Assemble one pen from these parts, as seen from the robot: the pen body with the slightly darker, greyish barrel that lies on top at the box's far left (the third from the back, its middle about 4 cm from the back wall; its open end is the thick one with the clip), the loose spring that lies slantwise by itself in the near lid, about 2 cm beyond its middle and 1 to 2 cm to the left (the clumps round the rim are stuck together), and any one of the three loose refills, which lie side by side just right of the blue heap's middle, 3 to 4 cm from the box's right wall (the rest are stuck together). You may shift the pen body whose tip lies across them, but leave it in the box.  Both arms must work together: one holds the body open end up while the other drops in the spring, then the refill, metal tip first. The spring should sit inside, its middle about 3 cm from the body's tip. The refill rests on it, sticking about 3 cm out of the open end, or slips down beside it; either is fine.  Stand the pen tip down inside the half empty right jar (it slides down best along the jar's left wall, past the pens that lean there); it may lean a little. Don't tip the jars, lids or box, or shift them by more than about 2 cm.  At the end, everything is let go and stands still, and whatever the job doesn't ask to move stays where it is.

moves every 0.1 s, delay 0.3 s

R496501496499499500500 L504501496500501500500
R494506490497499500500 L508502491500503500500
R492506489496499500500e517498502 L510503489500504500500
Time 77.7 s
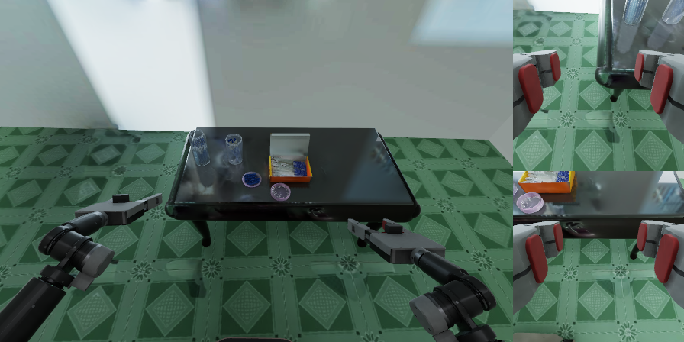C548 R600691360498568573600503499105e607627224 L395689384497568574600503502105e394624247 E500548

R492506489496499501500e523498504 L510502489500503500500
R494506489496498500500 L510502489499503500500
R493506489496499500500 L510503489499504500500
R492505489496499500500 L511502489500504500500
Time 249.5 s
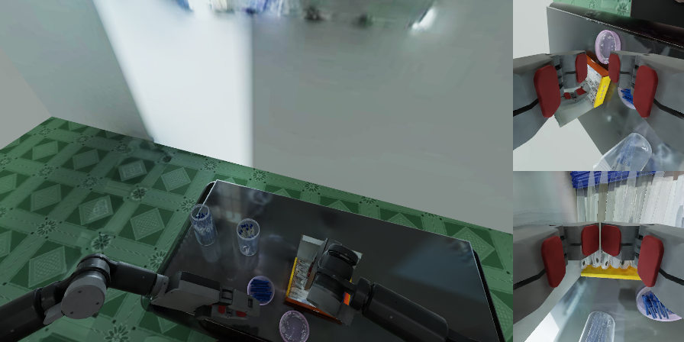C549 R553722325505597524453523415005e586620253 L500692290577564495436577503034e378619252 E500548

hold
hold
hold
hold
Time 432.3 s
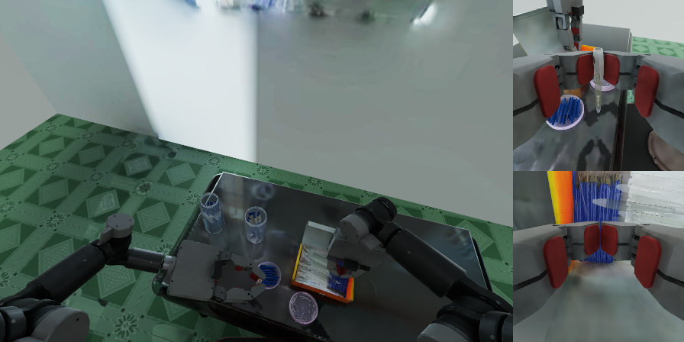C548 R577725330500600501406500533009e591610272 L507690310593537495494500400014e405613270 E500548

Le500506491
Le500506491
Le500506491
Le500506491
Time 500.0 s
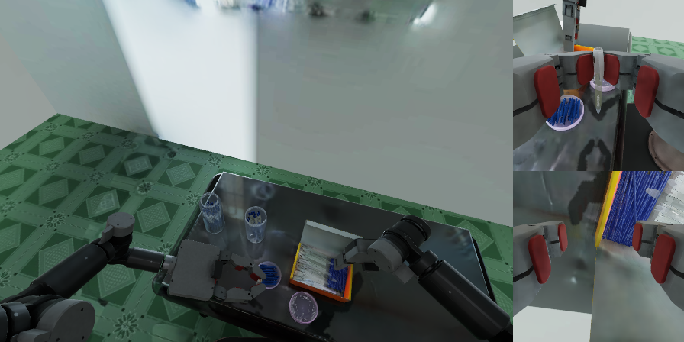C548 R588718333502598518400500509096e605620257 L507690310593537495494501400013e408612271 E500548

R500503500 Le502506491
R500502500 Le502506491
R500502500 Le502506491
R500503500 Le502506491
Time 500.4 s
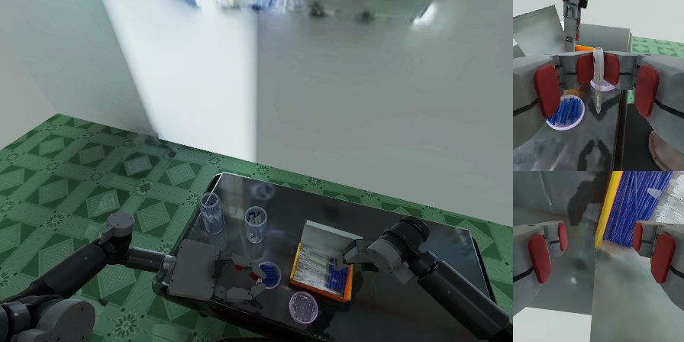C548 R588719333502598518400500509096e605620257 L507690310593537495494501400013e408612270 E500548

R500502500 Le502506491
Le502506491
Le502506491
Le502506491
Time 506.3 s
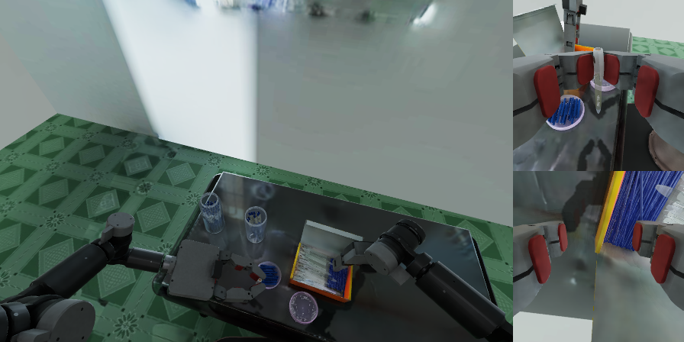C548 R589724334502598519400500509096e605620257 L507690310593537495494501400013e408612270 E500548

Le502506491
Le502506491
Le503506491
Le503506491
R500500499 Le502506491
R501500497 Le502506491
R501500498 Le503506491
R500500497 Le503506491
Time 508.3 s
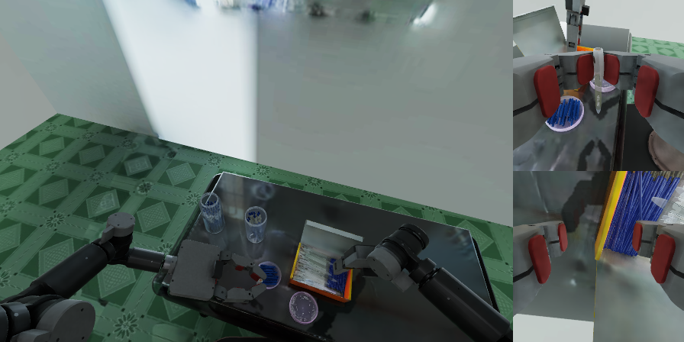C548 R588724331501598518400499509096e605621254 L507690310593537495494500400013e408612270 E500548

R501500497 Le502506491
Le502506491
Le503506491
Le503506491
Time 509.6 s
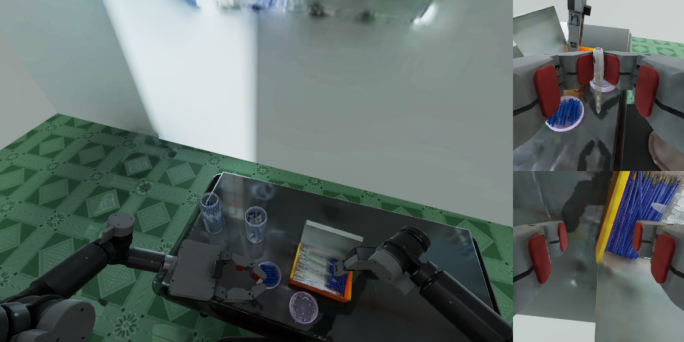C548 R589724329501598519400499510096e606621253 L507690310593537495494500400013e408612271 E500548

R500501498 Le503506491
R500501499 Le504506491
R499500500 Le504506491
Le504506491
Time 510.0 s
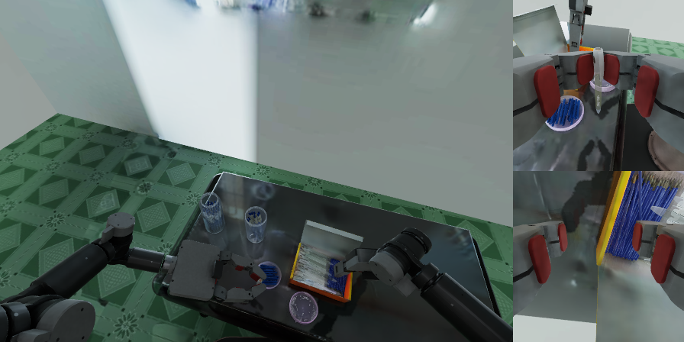C548 R589724329501598518400499510096e606622252 L508690310593537495494501400013e408612270 E500548

Le503506491
Le503506491
Le503506491
Le504506491
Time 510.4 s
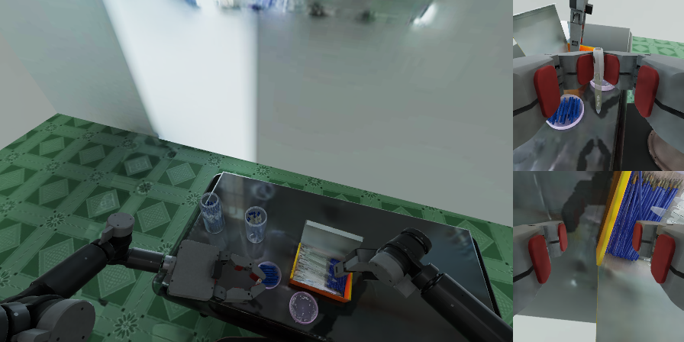C548 R589724329501598519400499510096e606622252 L507690310593537495494500400013e408612270 E500548

Le504506491
Le505506491
Le503506491
Le504506491
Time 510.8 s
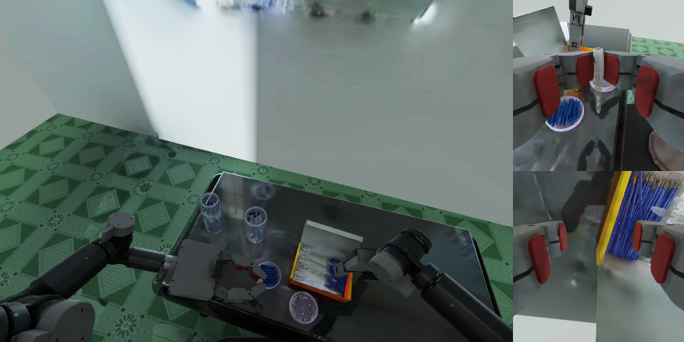C548 R589724329501598519400500510096e606622252 L507690310593537495494501400013e408612271 E500548

Le503506491
R500500499 Le502506491
R500500498 Le502506491
R500500498 Le502506491
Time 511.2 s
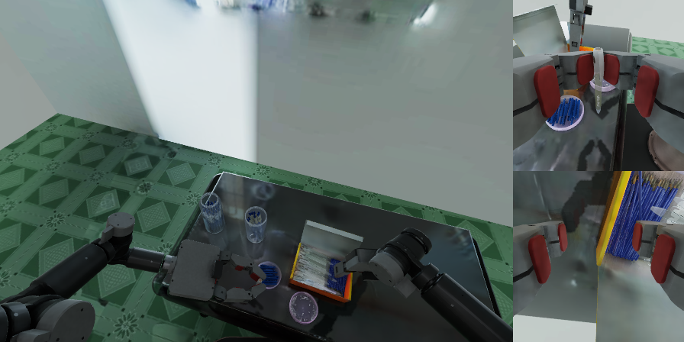C548 R589724329501598519400500510096e606622252 L507690310593537495494501400013e408612271 E500548

R500500498 Le502506491
Le502506491
Le502506491
Le502506491
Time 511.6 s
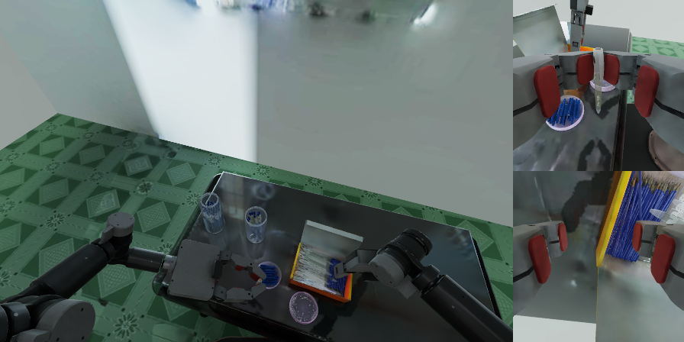C548 R589724328501598518400499510096e606622252 L507690310593537495494501400013e408612271 E500548

Le502506491
Le502506491
Le502506491
R500501499 Le503506491
R500501498 Le503506491
R500500498 Le502506491
Le502506491
Le502506491
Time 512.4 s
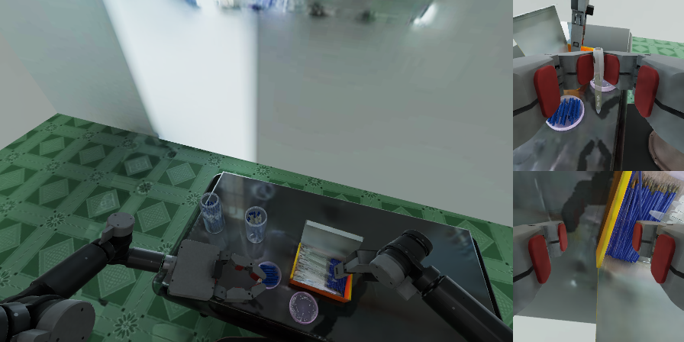C548 R589724327501598519400499510096e606622251 L507690310593537495494501400013e408612270 E500548

Le502506491
Le502506491
Le502506491
Le502506491
R500501498 Le503506491
R501500498 Le503506491
R500500498 Le502506491
Le502506491
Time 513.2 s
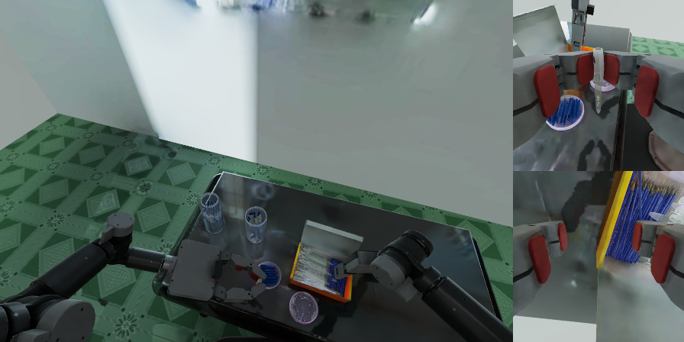C548 R589724327501598519400499510096e606622251 L507690310593537495494501400013e408612270 E500548

Le502506491
Le502506491
Le502506491
Le502506491
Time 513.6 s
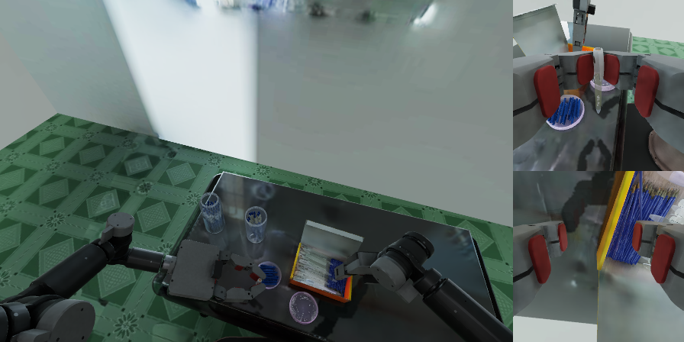C548 R589724326501598518400500510096e606622250 L507690310593537495494501400013e408612270 E500548

Le502506491
R500498500 Le503506491
R500496501 Le503506491
R500496501 Le502506491
R500495502 Le502506491
R499496507502499500500 Le502506491
R499498511503498500500 Le502506491
R499498511503497500500 Le502506491
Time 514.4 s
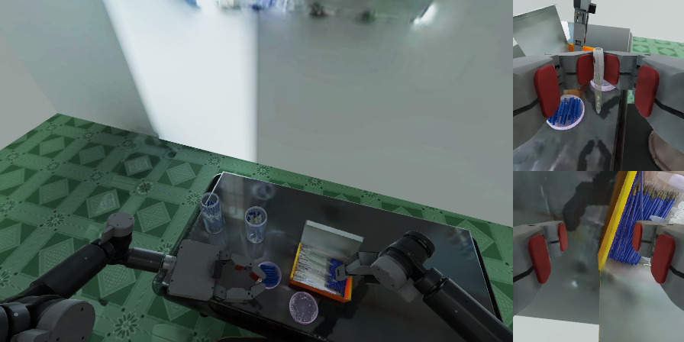C548 R590722326502598518400500510096e606622250 L507690310593537495494501400013e408612270 E500548

R499498510503498500500 Le503506491
R500499509502498500500 Le503506491
R500500507502498500500 Le502506491
R500499507 Le502506491
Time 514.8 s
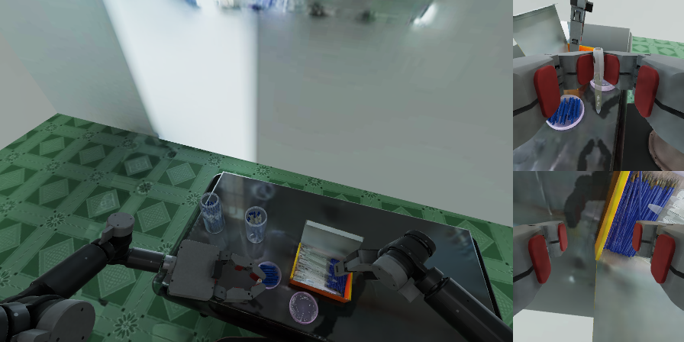C548 R589721330501598522400499507096e607622250 L507690310593537495494501400013e408612270 E500548

R499499506502499500500 Le502506491
R498499506 Le502506491
R499500506501499500500 Le502506491
R499501504501499500500 Le503506491
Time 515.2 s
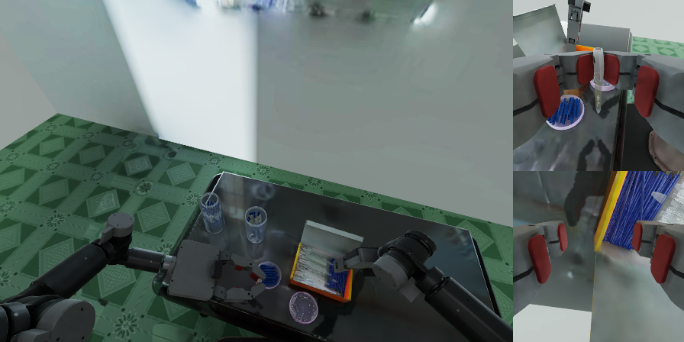C548 R588721333500597525400499504096e607622251 L507690310593537495494501400013e408612270 E500548

R499499504502499500500 Le503506491
R499499504 Le502506491
R500500503 Le502506491
R499500504501499500500 Le502506491
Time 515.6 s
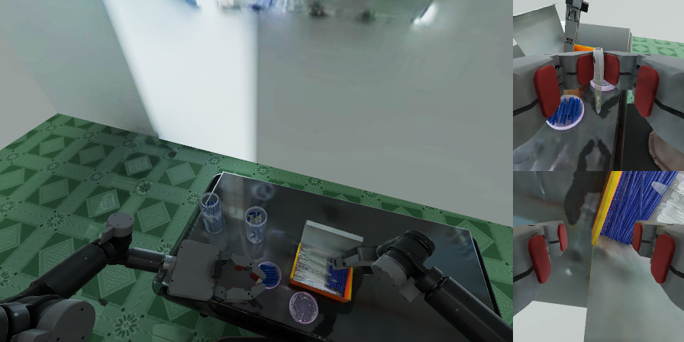C548 R588720336500596527400499503096e607622251 L507690310593537495494500400013e408612270 E500548

R499500503 Le502506491
R499500502 Le502506491
R499500503501499500500 Le503506491
R500500503 Le503506491
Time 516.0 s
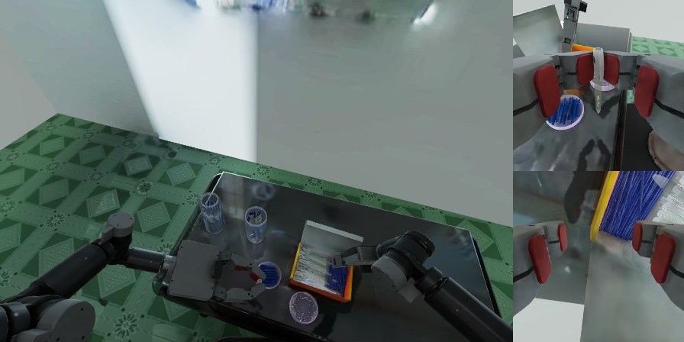C548 R587720337500596528400499502096e608622251 L507690310593537495494501400013e408612270 E500548

R500500502 Le502506491
R499500502e495501498 Le502506491
R499500501501500500500e496502497 Le502506491
R499501501 Le502506491
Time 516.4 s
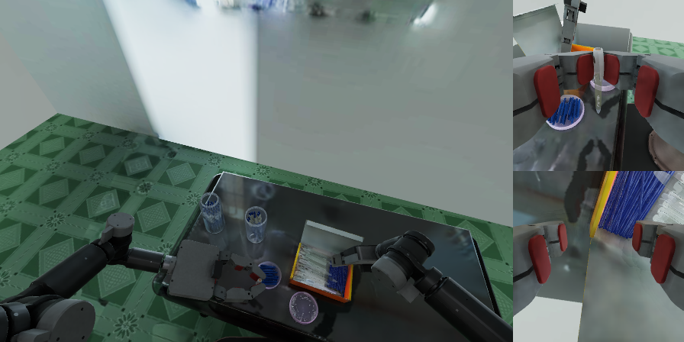C548 R587720338500596529400499501096e607622251 L507690310593537495494500400013e408612270 E500548

R500503500 Le503506491
R500502500 Le503506491
R500502500 Le502506491
R500503500 Le502506491
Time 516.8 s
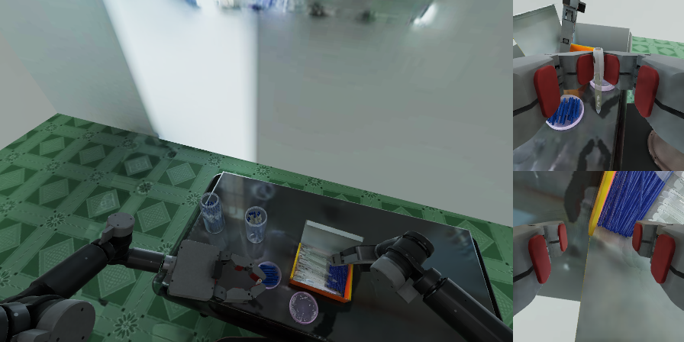C548 R587721338499595530400499501096e607622251 L507690310593537495494501400013e408612270 E500548

Le502506491
Le502506491
Le502506491
Le502506491
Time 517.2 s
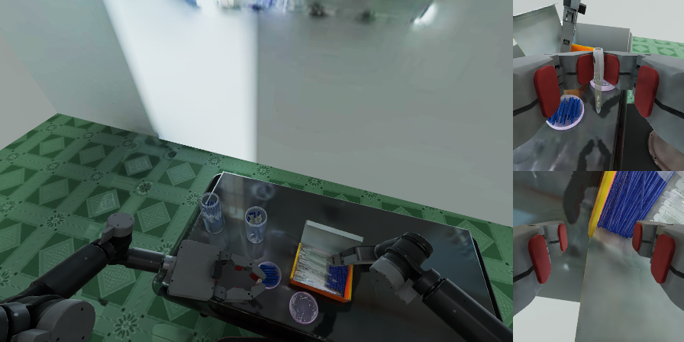C548 R587721339499595530400499501096e607622250 L507690310593537495494501400013e408612270 E500548

Le503506491
Le503506491
Le502506491
Le502506491
Le502506491
R500501500 Le503506491
R500502500 Le503506491
R500502500 Le502506491
Le503506491
R500502500 Le503506491
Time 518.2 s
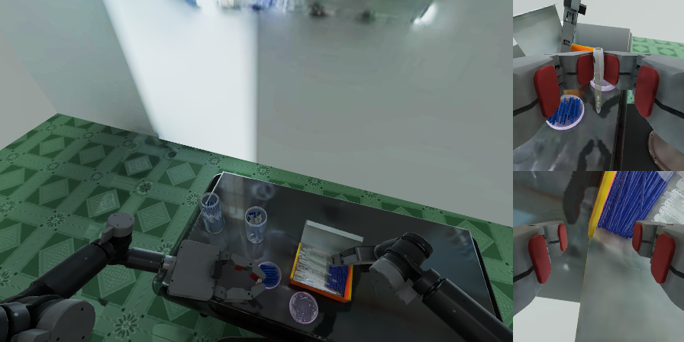C548 R587722339499595530400499501096e607622250 L507690310593537495494500400013e408612270 E500548

R500502500 Le504506491
R500503500 Le503506491
Le502506491
Le502506491
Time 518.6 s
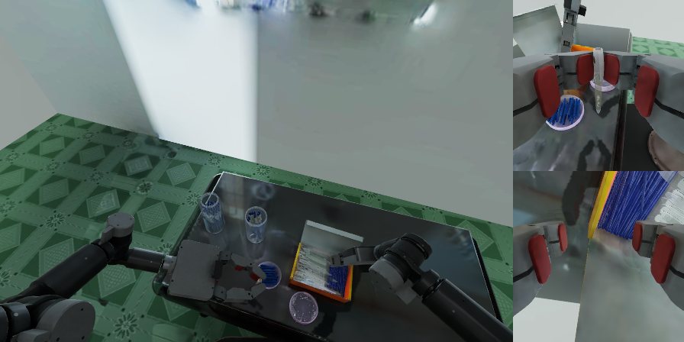C548 R587722339499595530400499501096e607622250 L507690310593537495494500400013e408612270 E500548

Le503506491
Le503506491
Le504506491
Le503506491
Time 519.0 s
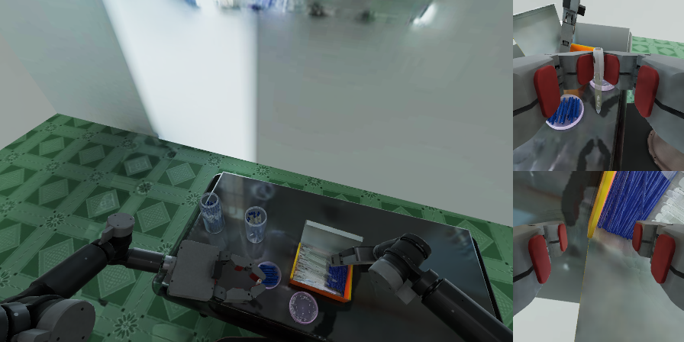C548 R587722339499595530400499501096e607622251 L508690309593537495494501400013e408612270 E500548

Le502506491
Le502506491
Le503506491
Le503506491
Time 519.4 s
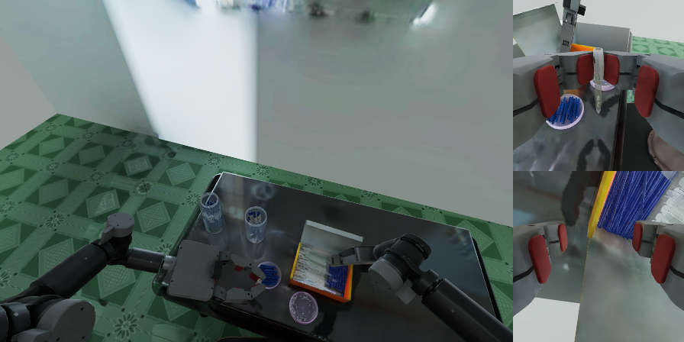C548 R587723339499595530400499501096e607622251 L507691309593537495494500400013e408612270 E500548

Le504506491
Le503506491
Le502506491
Le502506491
R501497500 Le503506491
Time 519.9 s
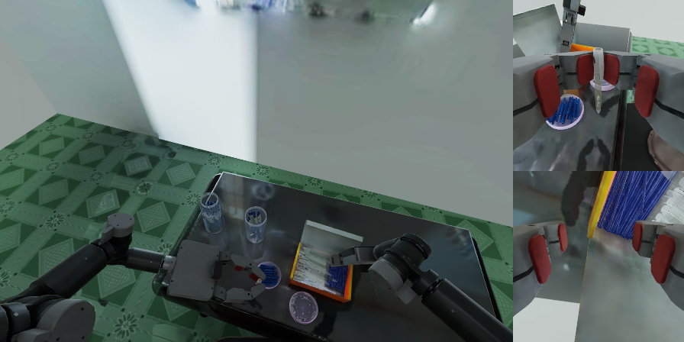C548 R587723339499595530400499501096e607622251 L507691310593537495494500400013e408612270 E500548

R500494499 Le503506491
R501497496 Le504506491
R501499494 Le503506491
R501500494 Le503506491
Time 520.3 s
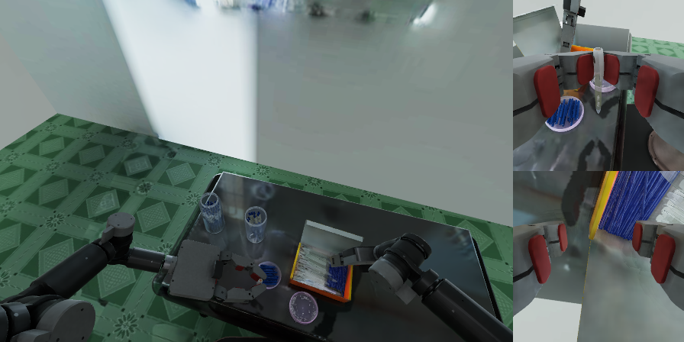C548 R587722339500595530400499501096e607622250 L507690310593537495494501400013e408612270 E500548

R501500494 Le503506491
R501500494 Le504506491
R501501495 Le504506491
R501501496 Le504506491
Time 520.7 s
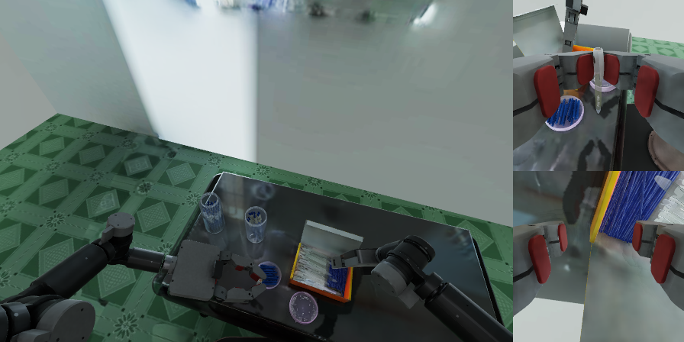C548 R587721336500595530400499501096e607623248 L508690310593537495494501400013e408612270 E500548

R500500496 Le503506491
R500500496 Le503506491
R500500497 Le503506491
R501501497 Le504506491
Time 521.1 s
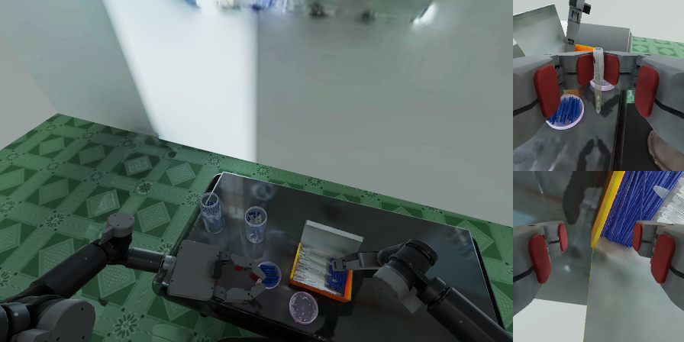C548 R588721334500595530400499501096e608623246 L507690310593537495494500400013e408612270 E500548

R501500497 Le504506491
R500500497 Le503506491
R500501498 Le503506491
R500501498 Le504506491
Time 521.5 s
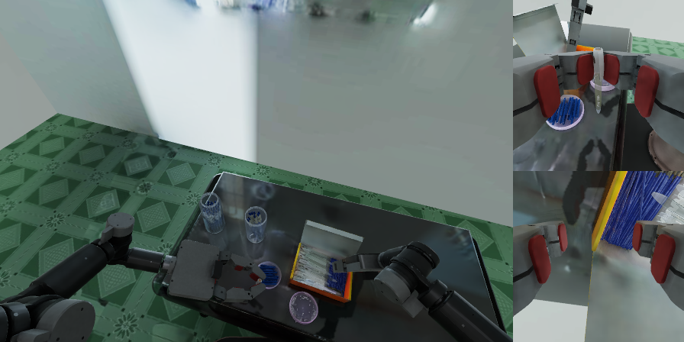C548 R588721333500595530400499501096e608624245 L507691310593538495494500400013e408612270 E500548

R500500497 Le505506491
R501500497 Le503506491
R501500498 Le504506491
R500501499 Le505506491
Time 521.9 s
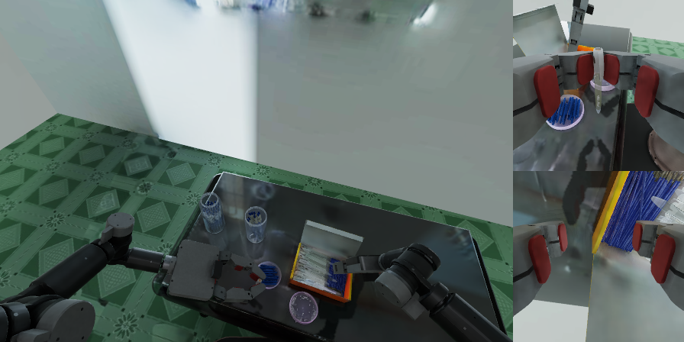C548 R588721332500595530400499501096e608624244 L507690310593537495494501400013e408612270 E500548

R500502500 Le505506491
R500503500 Le505506491
R500502500 Le504506491
Le504506491
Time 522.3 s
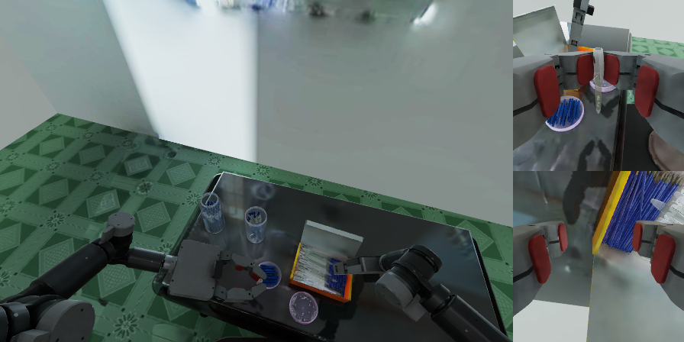C548 R588722331499595530400499501096e608624244 L507690310593537495494501400013e408612271 E500548

Le503506491
Le503506491
Le504506491
Le505506491
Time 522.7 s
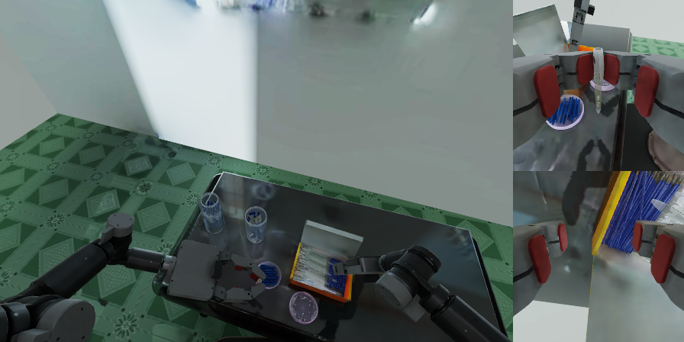C548 R588722331499595530400499501096e608624244 L507690309593537495494501400013e408612270 E500548

Le503506491
Le504506491
Le504506491
Le505506491
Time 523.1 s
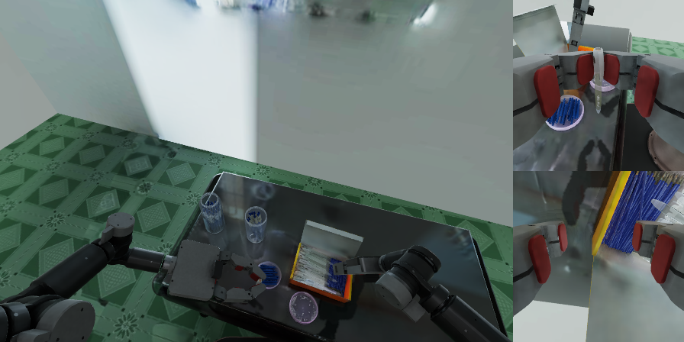C548 R588722331500595530400499501096e608624244 L507690310593537495494501400013e408612270 E500548

Le503506491
Le504506491
R499501500 Le503506491
R499502500 Le504506491
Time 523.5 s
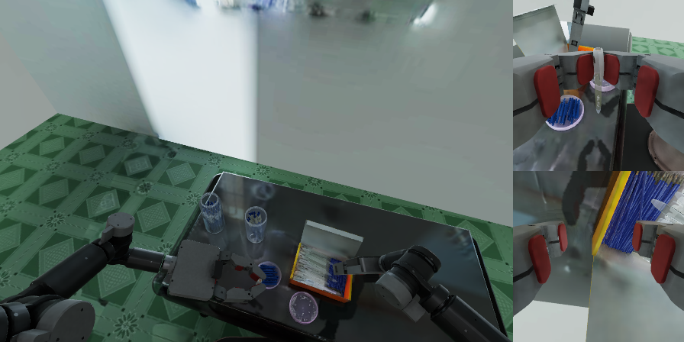C548 R588722331500595530400499501096e608624244 L507690310593537495494500400013e408612270 E500548

R499502501 Le504506491
Le503506491
Le504506491
Le504506491
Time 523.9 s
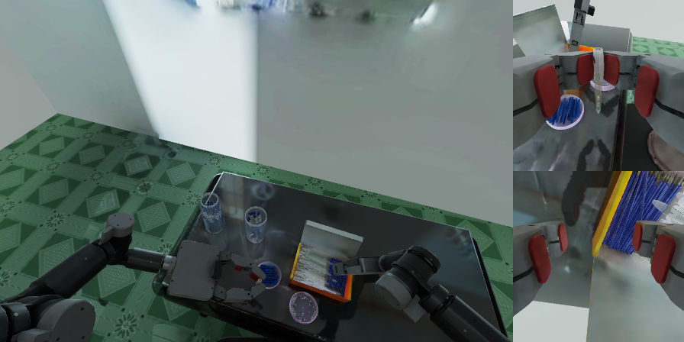C548 R588723331500595530400499501096e608624244 L507690309593537495494501400013e408612270 E500548

Le505506491
Le503506491
Le504506491
Le503506491
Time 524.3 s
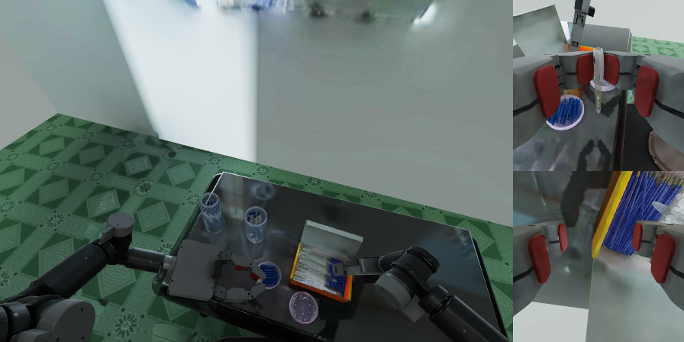C548 R588723331500595530400499501096e608624244 L507690310593537495494501400013e408612270 E500548

Le504506491
Le505506491
Le503506491
R500501500 Le504506491
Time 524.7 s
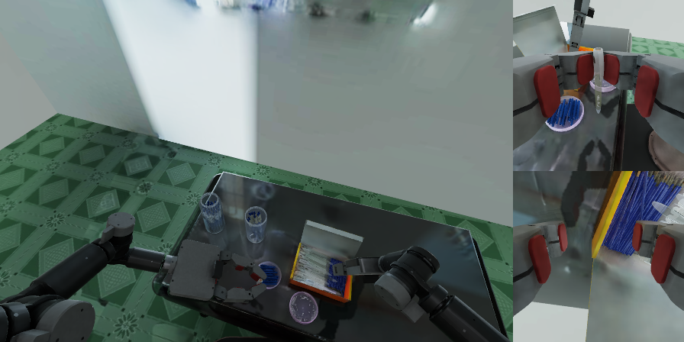C548 R588723331500595530400499501096e608624244 L507690310593537495494500400013e408612271 E500548

Le505505491
Le505505491
Le505506491
Le505506491
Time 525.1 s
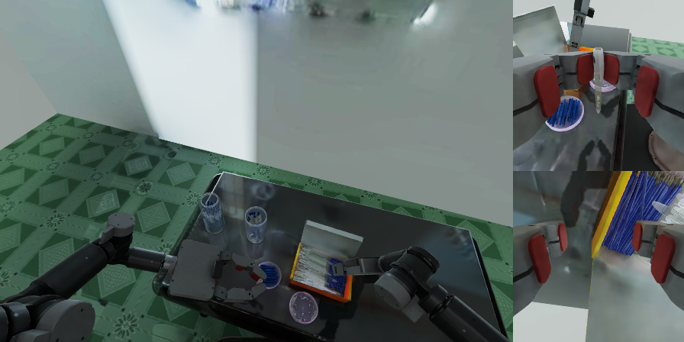C548 R588723331500595530400499501096e608624244 L507690310593537495494501400013e408612271 E500548

Le505506491
Le505506491
R501500500 Le503506490
R502501499 Le503506490
Le502506491
R501500500 Le502506491
R502500500 Le502506491
R502500500 Le502506491
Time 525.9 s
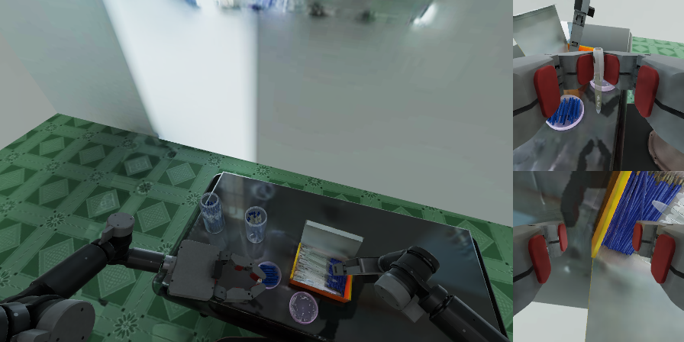C548 R588723331500595530400499501096e608624244 L507690310593537495494501400013e408612270 E500548

R503500500 Le502506491
Le503506491
Le503506491
R502500500 Le502506491
Le502506491
